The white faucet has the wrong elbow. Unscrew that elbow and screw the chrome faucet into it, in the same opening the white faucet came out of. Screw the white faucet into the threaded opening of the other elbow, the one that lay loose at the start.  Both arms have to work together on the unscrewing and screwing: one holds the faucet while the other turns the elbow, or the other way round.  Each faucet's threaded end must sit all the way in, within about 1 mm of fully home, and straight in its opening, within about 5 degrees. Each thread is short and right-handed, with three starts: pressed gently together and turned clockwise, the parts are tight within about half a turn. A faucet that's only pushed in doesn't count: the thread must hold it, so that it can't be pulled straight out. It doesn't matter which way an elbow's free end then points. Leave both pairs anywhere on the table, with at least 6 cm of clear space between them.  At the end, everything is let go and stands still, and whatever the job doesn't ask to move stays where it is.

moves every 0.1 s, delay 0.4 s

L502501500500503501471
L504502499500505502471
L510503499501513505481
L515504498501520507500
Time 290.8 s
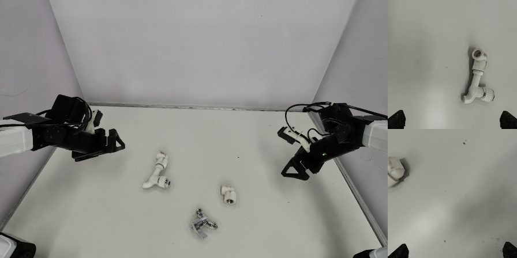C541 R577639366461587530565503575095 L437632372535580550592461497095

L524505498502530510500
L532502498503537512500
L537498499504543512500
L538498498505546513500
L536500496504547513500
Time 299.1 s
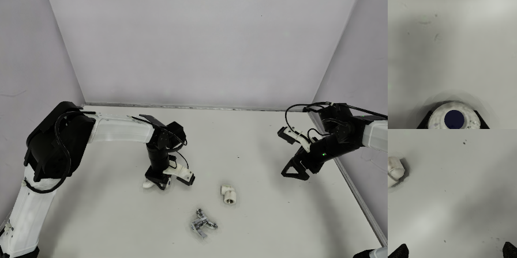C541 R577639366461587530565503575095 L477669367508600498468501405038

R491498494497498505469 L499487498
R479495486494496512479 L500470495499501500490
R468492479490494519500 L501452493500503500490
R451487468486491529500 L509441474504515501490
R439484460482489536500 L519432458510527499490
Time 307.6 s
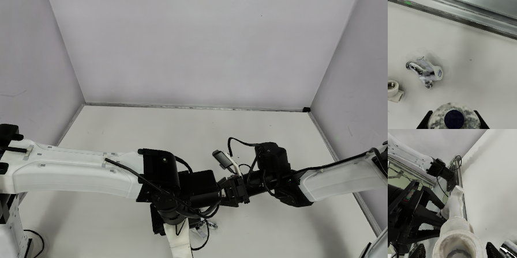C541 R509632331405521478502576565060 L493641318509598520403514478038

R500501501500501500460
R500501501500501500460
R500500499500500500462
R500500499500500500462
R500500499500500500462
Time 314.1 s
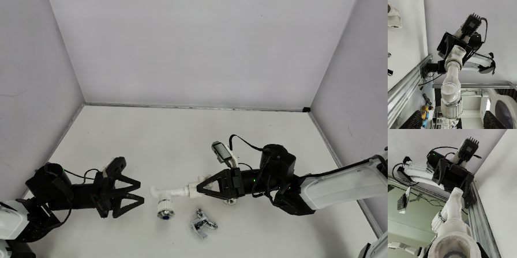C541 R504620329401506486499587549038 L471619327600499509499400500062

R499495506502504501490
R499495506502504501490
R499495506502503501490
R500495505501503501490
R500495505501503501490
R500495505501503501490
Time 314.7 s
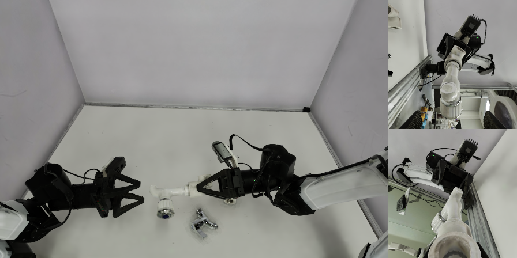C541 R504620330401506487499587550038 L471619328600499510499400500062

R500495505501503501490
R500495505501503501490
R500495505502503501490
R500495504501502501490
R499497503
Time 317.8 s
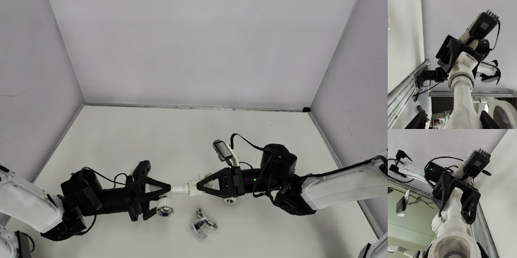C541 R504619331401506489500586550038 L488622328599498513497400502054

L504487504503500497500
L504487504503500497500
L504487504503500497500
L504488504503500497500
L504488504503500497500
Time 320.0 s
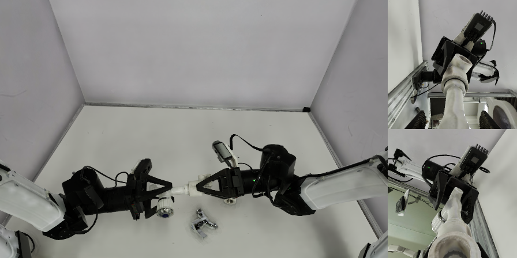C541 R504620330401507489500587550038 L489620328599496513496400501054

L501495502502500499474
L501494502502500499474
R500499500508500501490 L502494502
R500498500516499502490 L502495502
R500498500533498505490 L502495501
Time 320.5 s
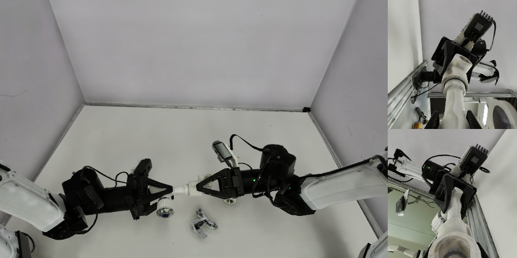C541 R504620330401507489500587550038 L489620328599496513496400501027

R501498499546497506490 L501495502
R501498499561497508490 L501495502
R502498499571496510490 L501495502
R502498499578496510490 L502495501
R503498498581496511490 L502494501
R504498498583496511490 L502494501
R504498498584496511490 L501494502
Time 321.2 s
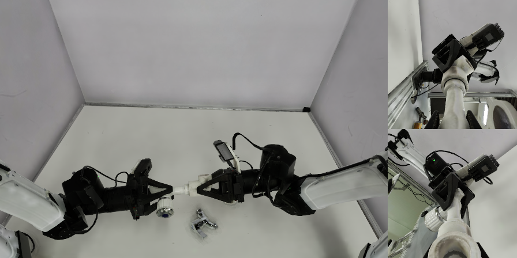C541 R504620331401507489495560580038 L489620328599496513496400501027

R505498498579496511490 L501494502
R506498497574497510490 L501494502
R508498497562497509490 L502494501
R509497497553497507490 L502493501502500498490
R512496498539498506490 L501492501502500497490
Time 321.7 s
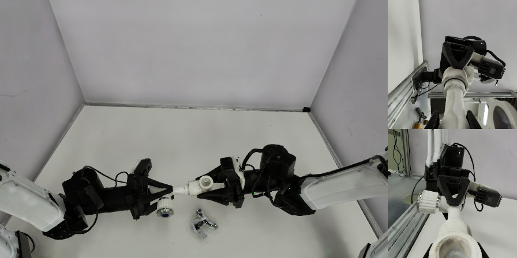C541 R504620331401506489487474596038 L489620329599496514496400501027

R514496498528498504490 L501492501502500497490
R518496498518498503490 L501492501502500498490
R521495499511498502490 L501492501502500498490
R521496499506499501490 L501493501
R520496499503499501490 L501493502
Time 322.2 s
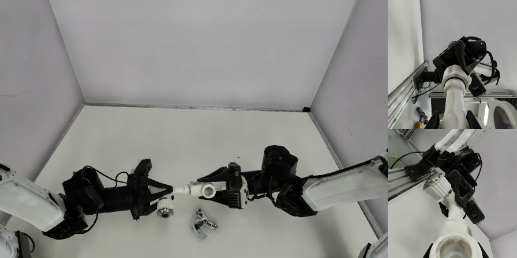C541 R505620331401506489488421560038 L489621329599497513497400501027

R517498498 L501493501
R515500499 L501493502
R512500499 L502493501
R509500499 L501493502
R508500498 L502493501
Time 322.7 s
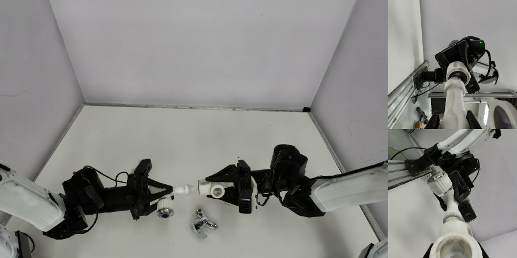C541 R510618331401505489490414550038 L489621328599497513497400501027

R507500499 L501493501
R507500499 L501493501
R507499499 L501493501
R507499500 L501493501
R507499500 L501493501
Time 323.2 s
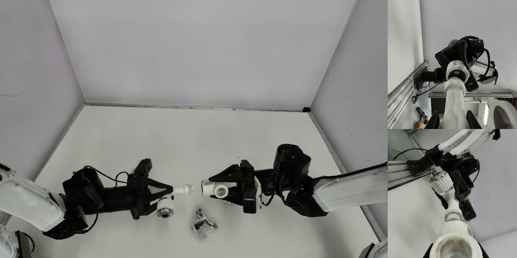C541 R511618331401505488490414549038 L489620329599497513497400501027

R507500500 L501493501
R507500500 L501493501
R507500500 L501493501
R507500500 L501493501
R507500500 L501493501
R506500500 L501495501
R503500499 L500496501
L500497500
R500502499 L500497500
R500502500 L500497500
L500497500
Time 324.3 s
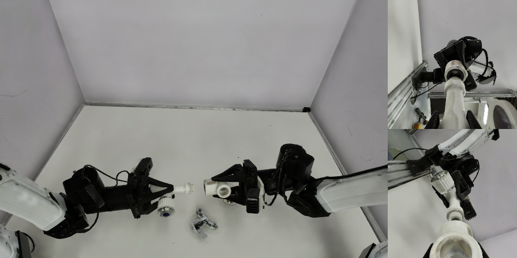C541 R513618331401504488490413549038 L490620329599496513496400500027

L500497500
L500497500
L499497500
L499498500
L500498500
L500498500
R504501500499501498490 L498497504502499500490
R508502501498502497490 L495496508503497500490
R505507500494507492490 L490494520506494502490
R500511499491511488490 L484493531508492504490
R490520497486518480490 L477493547511488507490
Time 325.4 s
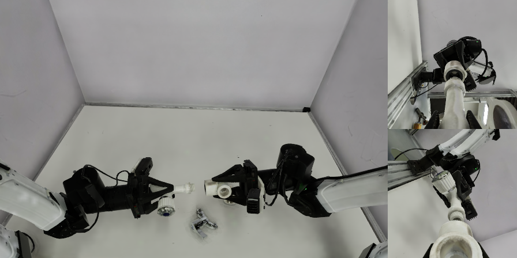C541 R513618331401505488489414549038 L490619329599496513496400500027

R482528497481523474490 L473494554513486509490
R477534498478527470490 L471498556513486512490
R476533505476531468490 L472501554513487513490
R477530510477534468490 L475502547511489513490
R479530510477536467490 L479503541510491512490
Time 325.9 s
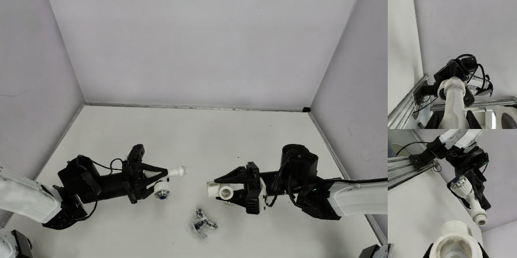C541 R514620329401515496485419557038 L484615340597495525497401490027

R481534509477536466490 L483504532508493510490
R483537506476536465490 L486505526506495508490
R485537504477536466490 L491507518504497507490
R486534502478536466490 L494510513501498506490
R487533499478535467490 L498509506500500504490
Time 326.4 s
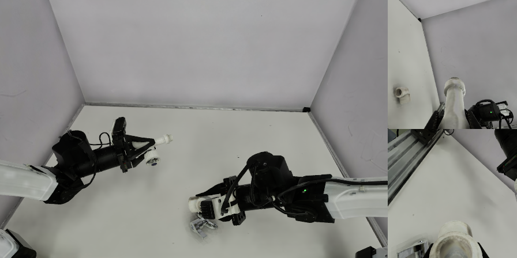C541 R504629326415550514479443580038 L474611362590499543511404475027

R489532496478535466490 L499509503499501503490
R491532494478534466490 L500509502498501503490
R493532490478533465490 L500508501498501502490
R497533488479531466490 L500507501
R500534486480529466490 L500506501
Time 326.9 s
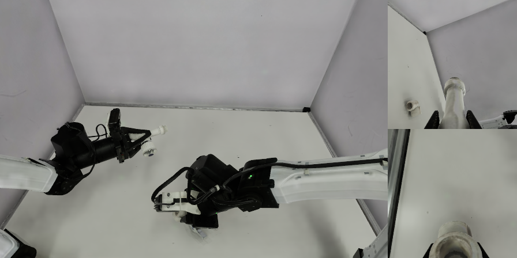C541 R494640325448583519495474596038 L470611368588500548517406469027

R508538484484523472490 L500506501
R512541483487517477490 L500506501
R518534484492511483490 L500506501
R511523487495506489490 L500506501
R504515491498504495490 L499506501
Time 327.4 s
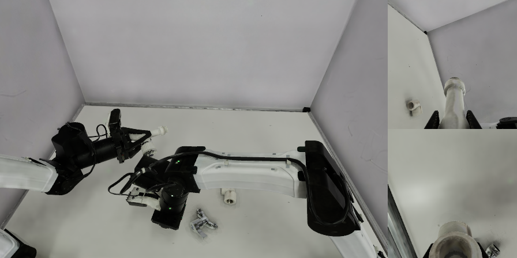C541 R484651326484598509524495597038 L470611368588501548518406469027

R500512493499502497490 L499505501
R500513493 L500504500
R500516494
R500518493
R502520493500500497490
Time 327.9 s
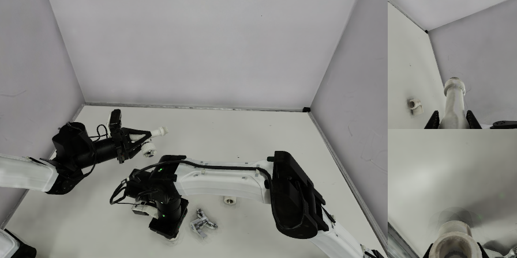C541 R488661323500600501535499594038 L470612368588502547518406470027

R502518493500500496490
R502516493500500496490
R500512494
R500510494
R500509494
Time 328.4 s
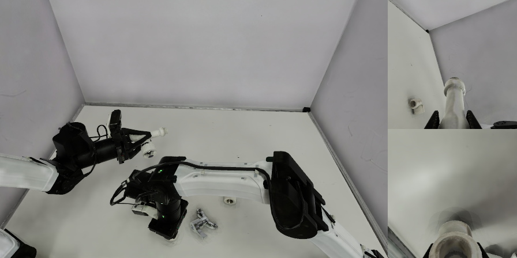C541 R487662323499600501535499594038 L470613369588503547518406471027

R500509494
R500509494
R500510494
R500509494
R500510494
R500509494
R500509494
R500510494
R500509494
R500509494
R500509494
R500510494
R500509494
R500508494
R500505496
R500505497
R500505497
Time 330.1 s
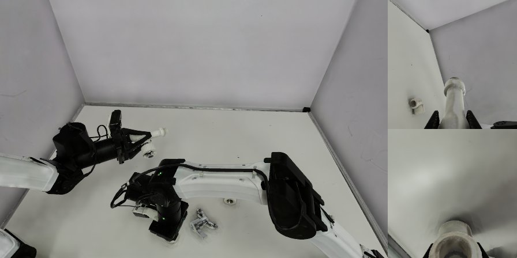C541 R488664323500600500535499594038 L470613369588503547519406471027

R500503498500500499534
R500500500500500500534
R500500500500500500532
hold
R500495499
R501489498
R501472499
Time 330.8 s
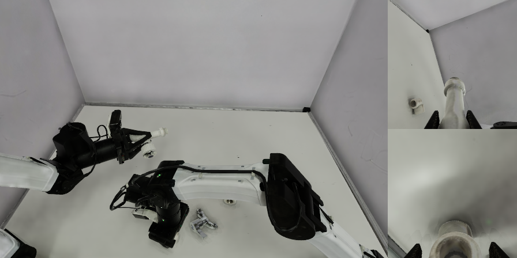C541 R488665322501600500535499594069 L470613369588503547519406471027

R501455499
R512446509501511500500
R528449517501523498500
R546466526501535496500
R556477535501544496500
R559487540502548497500
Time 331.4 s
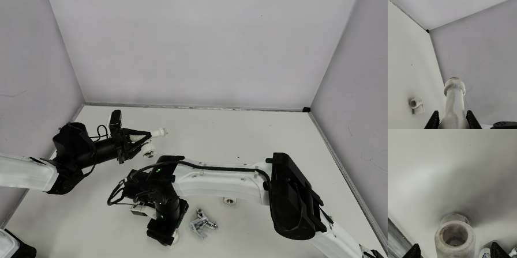C541 R486659323499600501536499593070 L470613369588503547519406471027

R554492541504549498500
R547495541505549500500
R544495542506549500500
R544494542507549500500
R545494542507548499500
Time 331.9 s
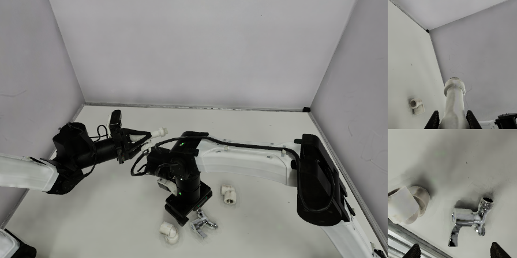C541 R503651331505600499570498571070 L470613369588503547519406471027

R542495537507544499500
R538495533506540499500
R531501526506532499500
R526506521505526499500
R518508514505517499500
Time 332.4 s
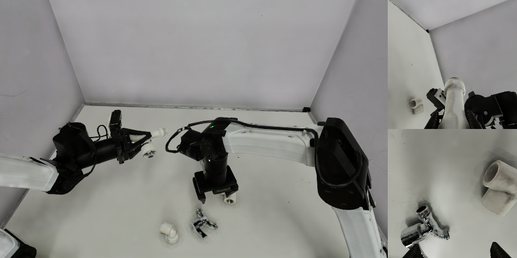C541 R520652345507600498597494521070 L470613369588503547519406471027

R511506510505510499500
R506500508505506499500
R505496507504503499500
R506495506504502499500
R506495505503502499500
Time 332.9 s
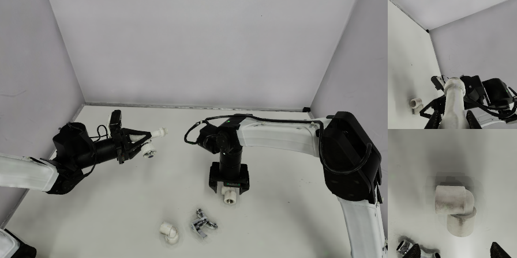C541 R529656352508600497599492488070 L470613369588503547519406471027

R507495504503502498500
R507494504503502498500
R508494504503502498500
R508494504503502498500
R508494504503502498500
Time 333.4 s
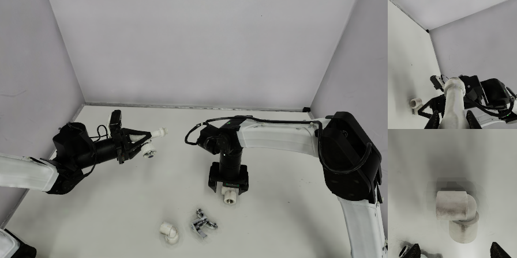C541 R529657352506600499599493485070 L470613369588503547519406471027

R508494503503502498500
R508494503503502498500
R508494503503501498500
R507494504503501498500
R507493504503501498500
R507493504503501498500
R507493504503501498500
R507493504503501498500
R507493504503501498500
R507493503502501498500
R505494503
R504496502
R503499501
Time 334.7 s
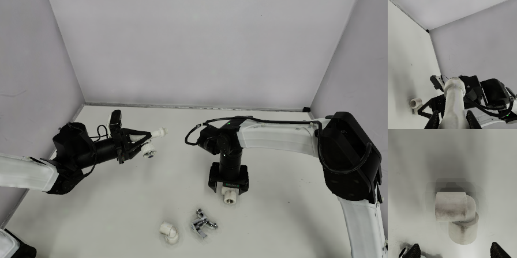C541 R529657353507600500599493485070 L470613369588503547519406471027

R503499500
R503499500
R503499500
R503501502
R504503504500502499500
R505510507
R504517509501503499500
R503517507
R503522504
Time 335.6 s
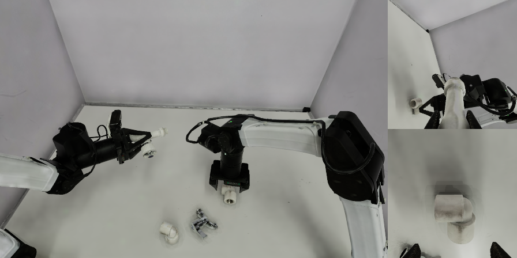C541 R530656354507600502599493484070 L470613369588503547519406471027

R502524502
R502526501
R502524502
R501524502
R502525501
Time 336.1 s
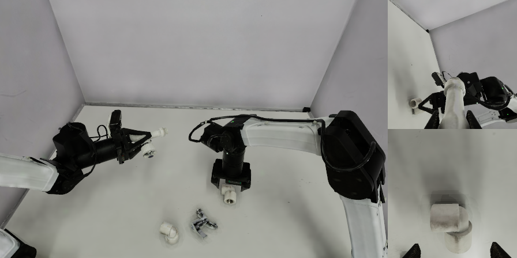C541 R531658356507600503598494482070 L470613369588503547519406471027

R503527500498500498500
R503525499497500498500
R503523500497500498500
R502521500497500498500
R501520499497500498500
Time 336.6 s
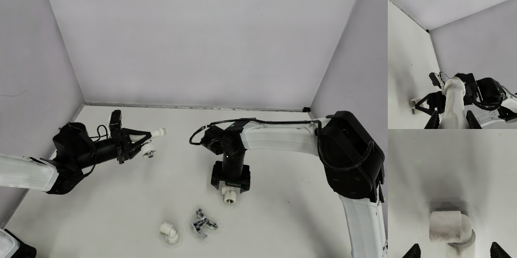C541 R531661357506600504598495481070 L470613369588503547519406471027

R501519497497500498500
R502518497497499497500
R502517496497499497500
R502517496497499497500
R502517496497499497500
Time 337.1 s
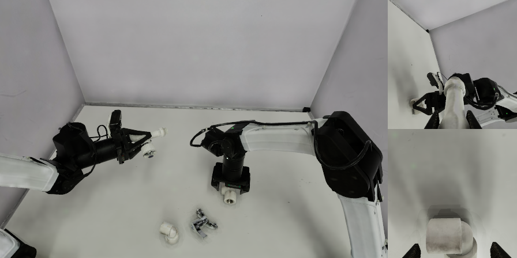C541 R532663357506600504598495481070 L470613369588503547519406471027

R502517496497499497500
R502517496497499497500
R502517496497499497500
R502515497497499498500
R501509498
R500503499
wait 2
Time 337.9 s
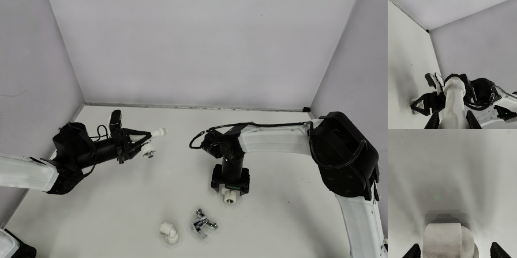C541 R532666357508600503598493481070 L470613369588503547519406471027

hold
R499498500
hold
hold
hold
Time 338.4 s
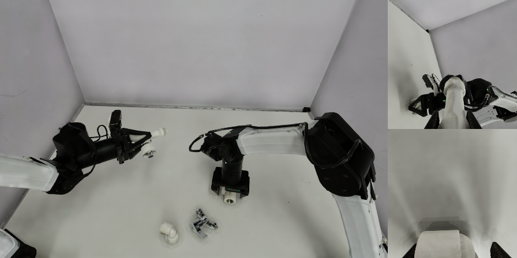C541 R532668357509600502598492481070 L470613369588503547519406471027

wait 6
R499499500500501500460
R499499500500501500460
R499499501501501500460
R498499501501501500460
R499499501501501500460
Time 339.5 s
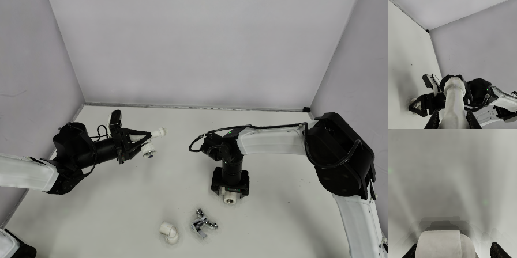C541 R532668356508600502598492482064 L470613369588503547519406471027

R499499501501501500460
R499492501 L503502497501499501490
R499486501 L507504494502498502490
R497468503501503502490 L516510485506495505490
R495450505501506503490 L524514478509492507490
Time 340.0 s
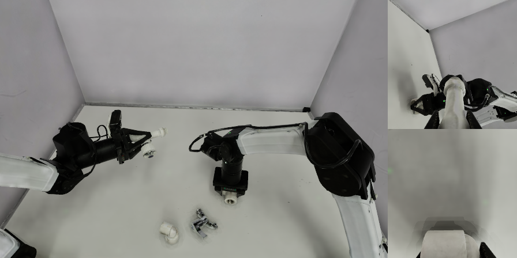C541 R532668357508600502598492482048 L470613369588503547519406471027

R485433516504517510490 L533519471514487510490
R479423524506528516490 L536520470517482511490
R479426526507535518490 L534519475519479511490
R480434524505537519490 L528518481519477511490
R482446519504535517490 L522511495518477508490
R483453516503532516490 L520504504516478506490
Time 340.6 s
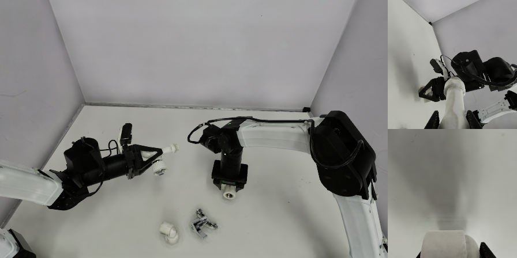C541 R530659359505600502597495476048 L481620357588508547526410466027

R483458512503527514490 L519494515513482502490
R483460510503524513490 L521483522511485498490
R485468505503517510490 L516479522508489495490
R487474501502512507490 L512482517506493496490
R490480499502508505490 L507486511504495497490
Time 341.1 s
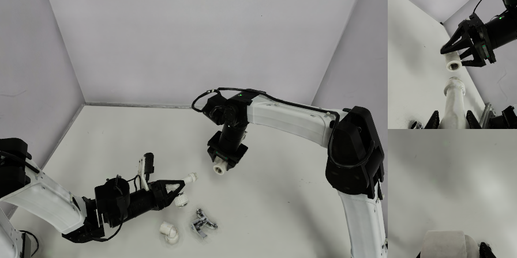C541 R523641368489599509581514442048 L494634344579514559547423456027

R492482499502505504490 L505487508503497497490
R493485500502503504490 L504487507503497497490
R494486500502502503490 L504487506503497497490
R493486500503502504490 L505487505503497497490
R492486500503501504490 L504487506502497497490
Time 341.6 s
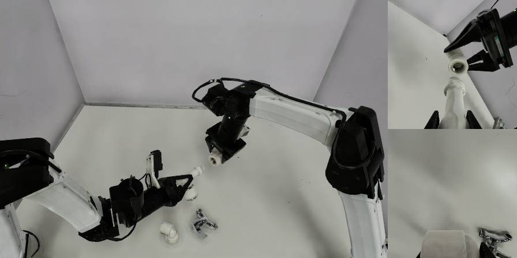C541 R520635370485598512568520430048 L499632349574510566550426455027

R492486500503501504490 L504488506502497497490
R493486500503501504490 L505488506502498497490
R493486500503501504490 L505488506502498496490
R493486500503501504490 L505488506502498497490
R492486500503501504490 L505488505502498497490
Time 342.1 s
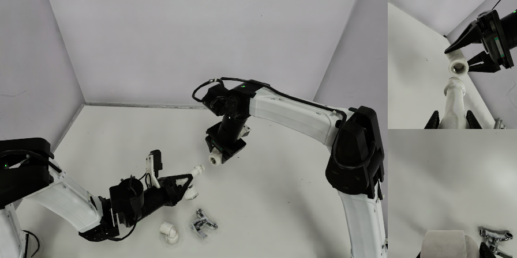C541 R520635370485598512568519429048 L499632349574510567551426455027

R492486500503501504490 L505487505502498497490
R493486500503501503490 L505487505502498497490
R493486500503501503490 L505487505502498497490
R493486500503501503490 L505487505502498497490
R493486501503500503490 L505487505502498497490
R493486501503500503490 L504489505502498497490
R493486501503500503490 L501493504
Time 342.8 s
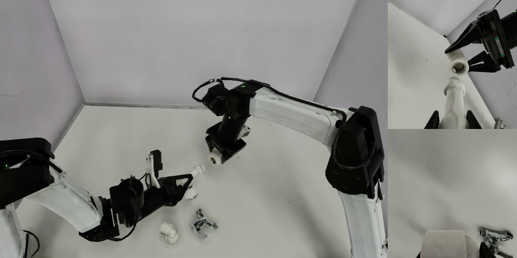C541 R520635370485598512567519428048 L499632349574510567551426455027

R494487500503500503490 L500498502
R494488500503500503490
R495488500503500503490
R495488500503500503490
R495488500502500503490
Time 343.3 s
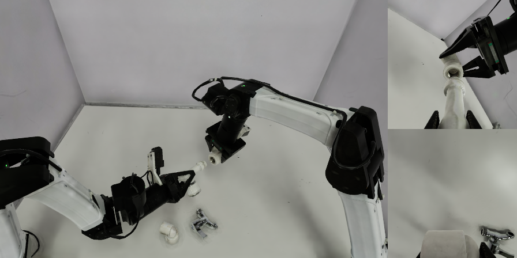C541 R520635370484598512567520428048 L500629350573507568549426454027

R494488500502500503490
R494488500503500503490
R497494500501500501490 L502500502
R500499500500500500490 L503501503
R500500500 L503501502
L505502503498500500490
R498500498 L507502504
R498500498 L508504505497501499490
R498500498 L506508504496501501490
R498500498 L505510504496501501490
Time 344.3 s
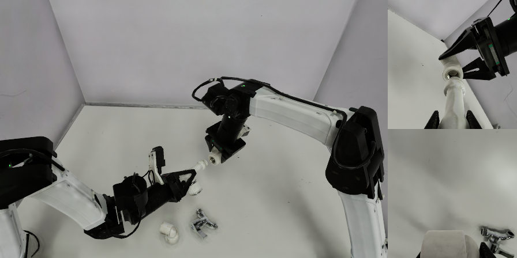C541 R520635370484598512567520428048 L501629351573506568549426454027

R498500498 L505509505495501501490
R499500498 L505509505495501501490
L504510504495501501490
L503511503495501501490
L502511502496501502490
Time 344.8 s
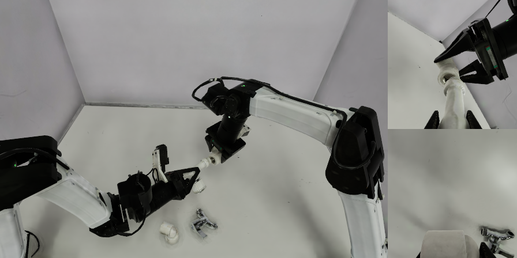C541 R520635370484598512567520428048 L504628352573505568548425454027

L501510501496501502490
L500509501496501502490
L500508501496501501490
L500508501496501501490
R499498501 L500507501497501501490
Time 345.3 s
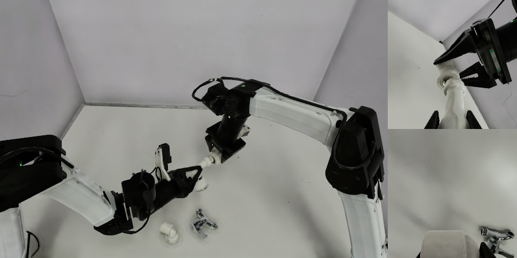C541 R520635370484598512567520428048 L505629354573505569548424455027

R499498501 L500507501497501501490
R499498501 L500507501497501501490
R499498501 L500507501497501501490
R499498501 L500507501497501501490
R499498501 L500507501497501501490
R499498501 L500507501497501501490
R499498501 L500507501497501501490
R499498501 L500506500497502501490
R499498501 L501505499497502501490
R499498501 L501503498
R499498501 L501502498
R499498500 L501501498
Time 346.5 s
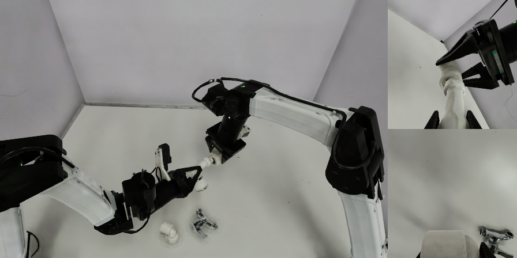C541 R520635369485598512567519428048 L505629354572506569548424456027

hold
hold
hold
hold
hold
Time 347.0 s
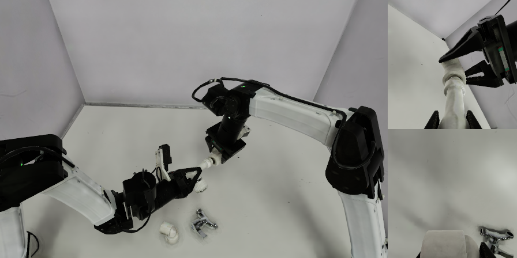C541 R520635370484598512567519428048 L505631354573508568548423458027

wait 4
R500499500 L502499502
L505499505
R500500499 L507500506
L506502506
L504506506
R501502498 L504507505
R501503498 L505505506
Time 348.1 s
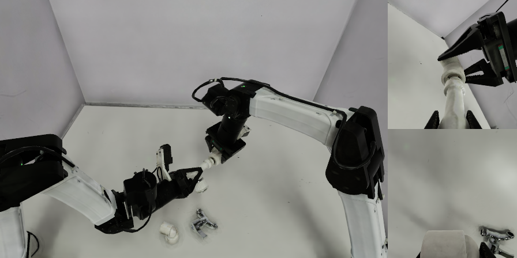C541 R520635370484598512567520428048 L506630354574508567547423457027

R501503498 L506503506
R501504499 L505502504
R500504498 L503503502
R501504499 L502503501
R500504499 L502503501
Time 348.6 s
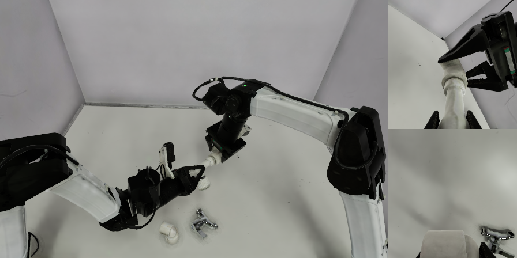C541 R520634370484598513567521428048 L507631356573508568548423458027

R500504498 L502503501
R500504499 L502503501
R500504498 L502503501
R500504498 L501502500
R500504498 L500502500
R499503498
R499503498
